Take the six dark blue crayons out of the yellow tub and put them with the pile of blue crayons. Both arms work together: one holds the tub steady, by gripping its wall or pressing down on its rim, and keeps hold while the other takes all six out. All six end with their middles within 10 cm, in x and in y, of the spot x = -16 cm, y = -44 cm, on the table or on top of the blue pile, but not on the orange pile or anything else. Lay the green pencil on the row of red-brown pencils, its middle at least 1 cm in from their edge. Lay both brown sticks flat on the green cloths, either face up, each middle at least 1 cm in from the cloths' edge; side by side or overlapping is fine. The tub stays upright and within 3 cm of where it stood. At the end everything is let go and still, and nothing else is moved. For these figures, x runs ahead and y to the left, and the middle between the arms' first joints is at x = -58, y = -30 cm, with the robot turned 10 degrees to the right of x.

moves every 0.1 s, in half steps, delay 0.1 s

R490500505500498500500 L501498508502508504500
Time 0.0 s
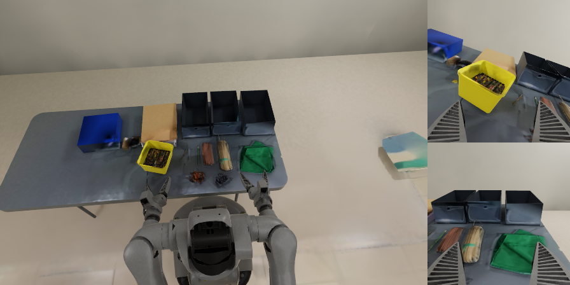C556 R553780393490536593599501510119e550741229 L426785381491537593593470521119e455741221

R481500510500494500500 L502496518505514510500
R475498514500492500490 L509492531509522515491e413524505
R473498516500492500490 L509488539510530519491e393528511
R462498521500488500487 L514488543512534521491
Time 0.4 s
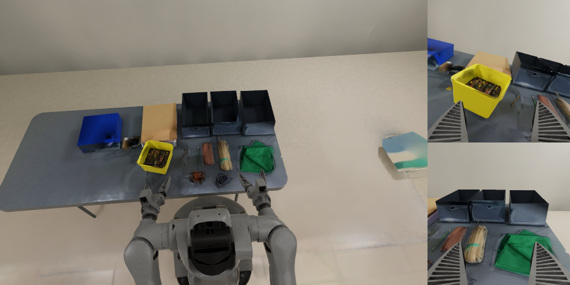C556 R549781395487537592599501514111e552745231 L427784385499533594597478509112e445745222

R456496524500486498492 L514486543514532521495
R453494528500486498487 L511486541512532523492
R451494528500486500491 L509488541512532523494
R453494528502486500487 L508488543512532523492
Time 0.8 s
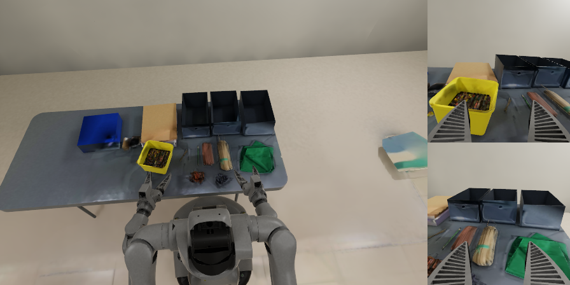C556 R541781399479538590597500523093e556753238 L429782392517526595599493485101e428751228

R451494528502484500491 L506488543512532523494
R450498526500484500487 L506488543510532523493
R452496526500486498491 L505492541510532525495
R452496526500486500487 L505494541510532525494
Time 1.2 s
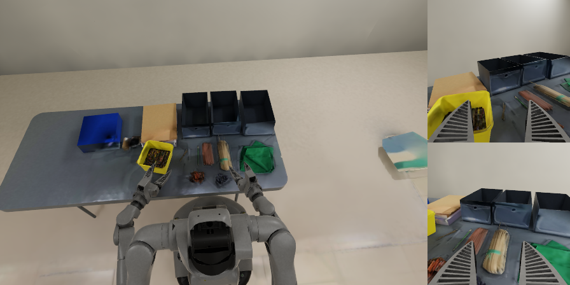C556 R531781404470538587595500533074e560763247 L431781400534524591592509463090e413755238

R453496528500484500491 L503494538508532525500
R451496528500484500487e526544568 L499496538508532525495
R451496528500486498491 L499498538508532525500
R452498526500486498487 L499500538506530527495
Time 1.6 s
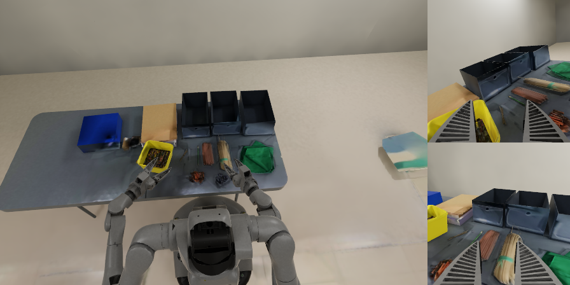C556 R521781409461539583591500542056e564772259 L432782406551526582578526443083e399755251

R454496526500486500491 L499500538506530527500
R454496526500484500489 L497500536506532527500
R452498526500484498493 L493500536504532528500
R452498526500484498489 L493500536504530528500
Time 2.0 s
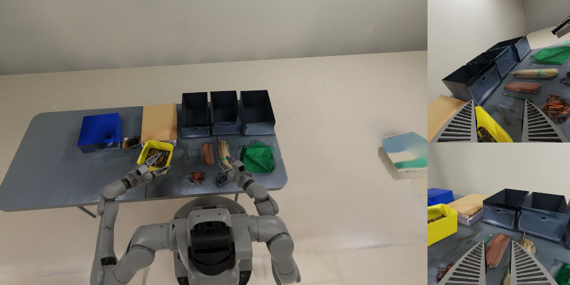C556 R512781414453540579586500552039e566778272 L433784412563535570558539428079e387752268

R452498526500484500492 L491498535506530529500
R452498524500486500490 L489498535506528529494
R452500524500486500494 L487496537506528529494e459434587
R452500522500484500491 L487496533506528529500e463424587
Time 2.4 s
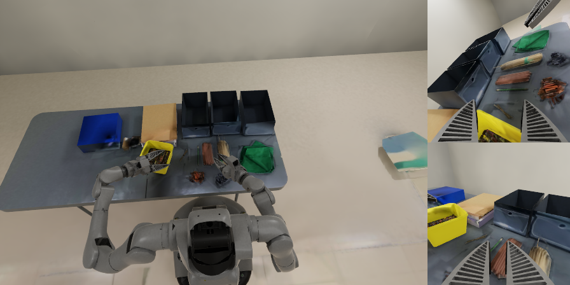C556 R502781418445540573580500560025e568781285 L433787417569546555532549419074e379745285

R454500522500484498494 L479490532508528529500
R454502522500484498492 L481486533508528529500
R454502522500484498495 L481484537509526531500e489442579
R452500522500484500494 L481480537510526529500e492440576
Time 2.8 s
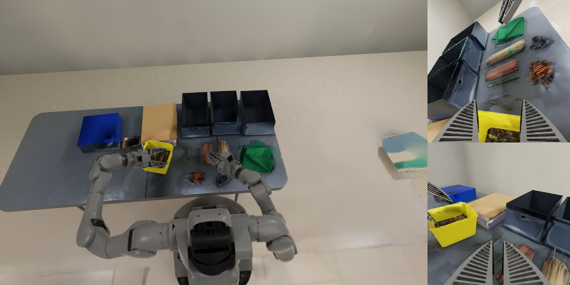C556 R492783422437541566572499569013e569782297 L432790421569559541504554416073e375735302

R452498522500482500500 L473476534509526531500
R452500522502482498500e515494563 L477476534511526531495
R454500524502484498500 L487480531512526527495
R456502522502484498500 L490486525510528525500e507456561
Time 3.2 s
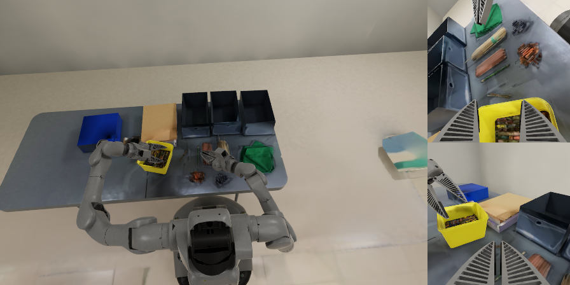C556 R483784425430542558564500577008e571782307 L428790425563571532479555419070e374728315

R452500520500482500500 L488486521508528525500e505436561
R452502520500482500500 L476468528512528525500
R454500522502484500500 L480474524512530523500
R454502520502484500492 L480478522512530523500
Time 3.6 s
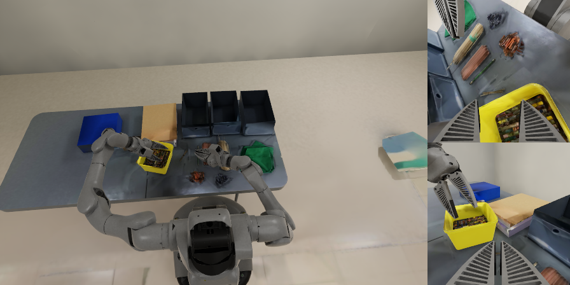C556 R473786428424543549554500584008e571780319 L427792426555581521453551428068e376719327

R454502520500482498492 L482478521512530523500
R454502520500482498500 L485480517512532523500
R454500522502482500500 L487484515512532521500
R454502520502482500500 L489488513510532521500
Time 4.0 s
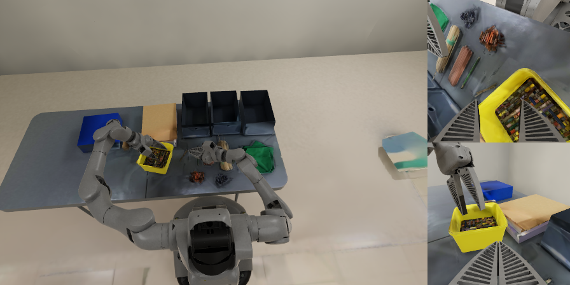C556 R463788431419544538543500590000e570777329 L423792427545588514430544444068e380709337

R454502522502484498500 L491492509508532521500
R454502522502484498500 L491490509508534521500
R452500522502482500500 L491494507508534521500
R452500522502482500500 L492496505508534521500
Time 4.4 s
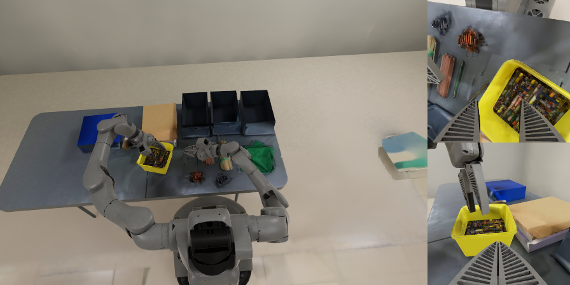C556 R452791433414545526529500596000e565772341 L420792428532594509411533468068e385703346

R452500522502482500500 L492498501506534521500
R452500520502482500500 L492500501506534521500e520446520
R454500520502484498500 L492498503506534519500e525404516
R473496516502492498500 L495474514509522511500
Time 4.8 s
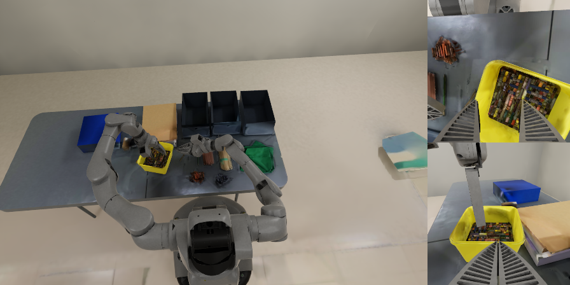C556 R444794436412545515517500598000e559767350 L418796426521598505403521488068e390698351

R475494512502492500500 L493468517509522511500e518430504
R471502508500490500500 L493484509507524513500
R471500510502490500500 L499480512507522511500
R481496508502494500500 L502490504503512506500
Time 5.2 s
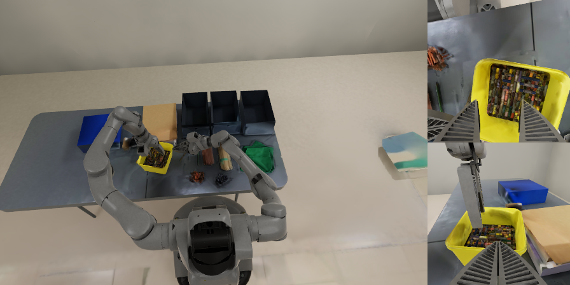C556 R438795438411546509511500599000e553763355 L416795427513599506401513504068e394685353

R485496507502494500500 L500494504503514508500
R486500505500494500500 L496500502505518510500
R486498505500494500500 L498498500503518510500
R488498503 L498500498501512508500e506482501
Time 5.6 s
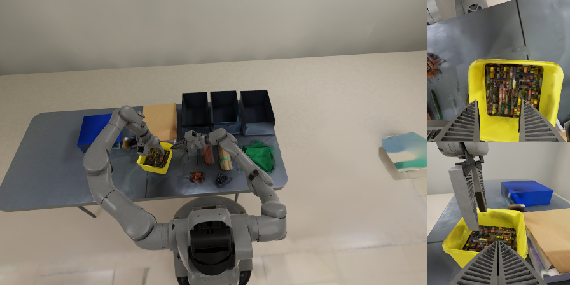C556 R435795439411545505506500600000e548759359 L415794428507599508402505517068e395682353

R488498503 L500496502501510506500
R488500501502496498500 L501492508504508504500
R490502503 L500498502502506504500
R490498505502496500500 L498498500502506502500e508474499
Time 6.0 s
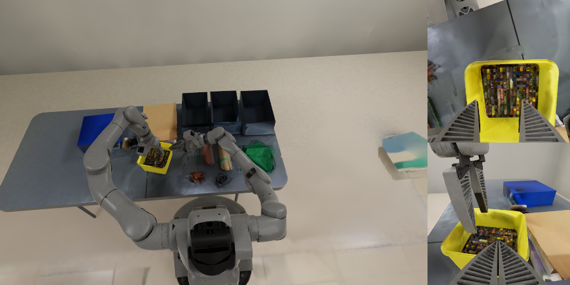C556 R432795439411546503504500600000e546757360 L415794427503600508403501523068e396680353

R494498501 Le508474499
R496498500 L505482516
L503492508
L502498504
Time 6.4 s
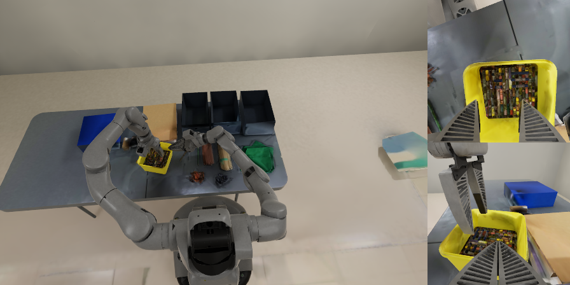C556 R431795440411545502502499600000e544756361 L414794427503600509403500525068e397677353

hold
hold
hold
hold
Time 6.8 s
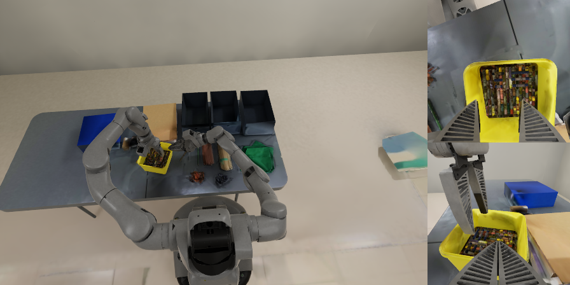C556 R431795440411546502502499600000e544756361 L414794427502600509403500525068e397677353

hold
R500510500 L500514500500500500460
R500520502 L502530500500500500460
R500522502 L502544496500500500478
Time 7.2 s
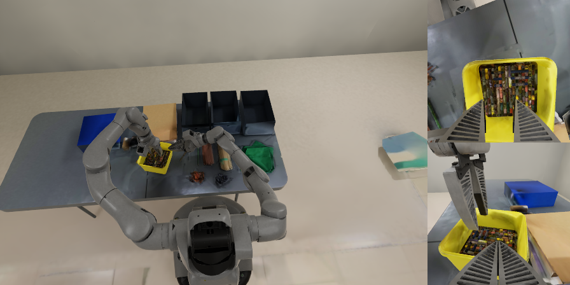C556 R431797440411546502502499600000e544756361 L414795428502600509403500525036e397677353

R502516500 L502550496e509506511
R502508500 L501532494e515494509
R502506500 L507512509
R502508498 L507520507
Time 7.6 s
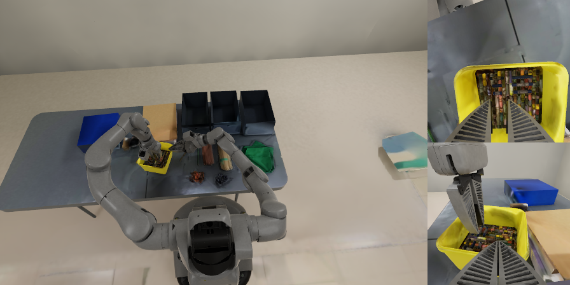C556 R432799440411546502502499600000e543756361 L414804427502600509403500525024e398679354

R502508498 L504528498
R502506498 L500522496
R502506498 L500518496e513496509
R502506498 L500518496e515494509
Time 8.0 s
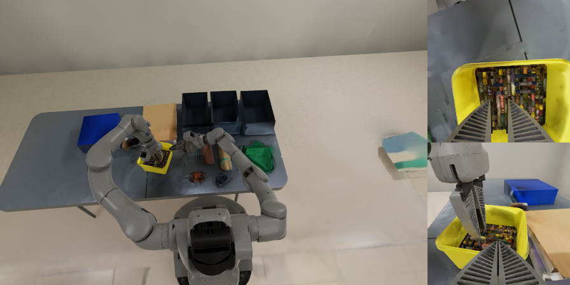C556 R432799440411546502502499600000e543756361 L414808427502600509403500525024e398680355

R502508498 L511504509
R502506496 L510508503
R500506496 L504512498
R502506498 L502514496
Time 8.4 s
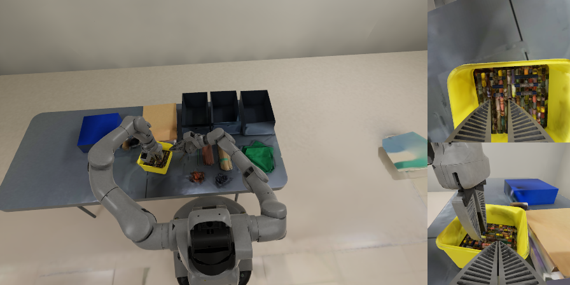C556 R432800440411546502502499600000e543756361 L415809428502600510403499526024e400679356

R502506500 L500514498
R502506500 L500510498e513494507
R502504498e508496505 L500506498e512492505
R502504498e508496505 L509492507
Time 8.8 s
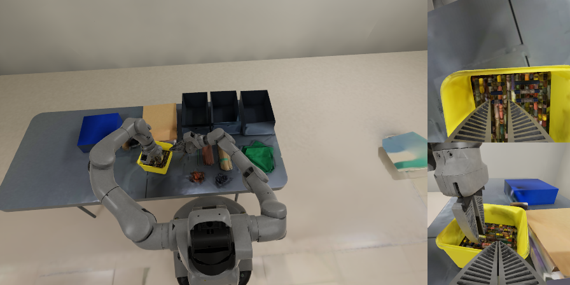C556 R432800440411545502502499600000e543756361 L414813427501600509403499525024e401680357

R506504502 L508496501
R504504504 L506498499
R504504504 L504500500
R504504502
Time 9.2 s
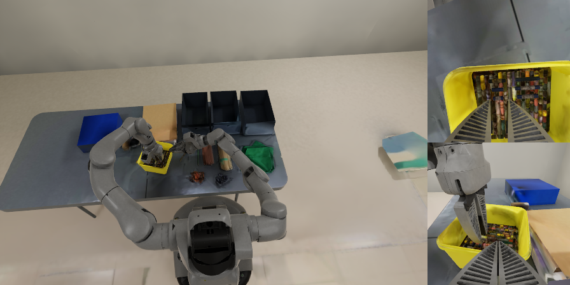C556 R432800439411545502501499600000e544756361 L415812428502600509403500526024e401679357

R504504502
R504504502
R502502502
R502502502
R502502502 L502510498500492500500
R502504502 L504518498500488500500
R502504502 L498520498500490502500
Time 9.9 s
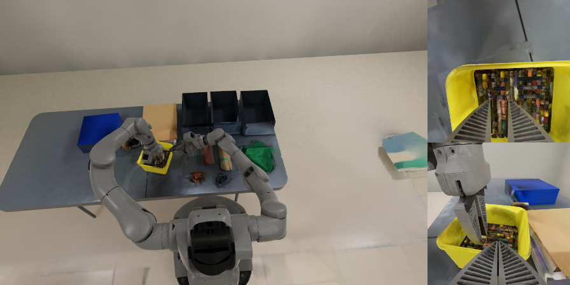C556 R432800440411545502502499600000e544756361 L416813428502600510402500522024e401680357

R502502502 L496518498
R502502502 L498514498
R502504502 L496514498
R502504502 L496514498
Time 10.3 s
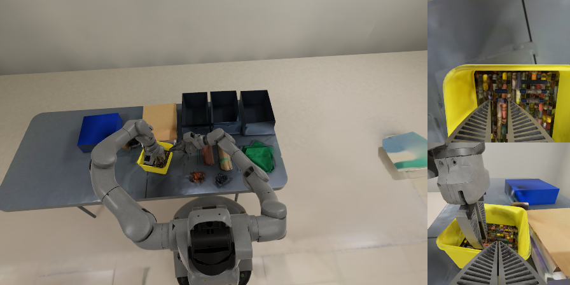C556 R432800440411545502502499600000e544756361 L416816428502600510402500519024e402681358

R502502502 L496512498
R502502502 L494512498
R502502500 L494510498
R502502500 L494506499
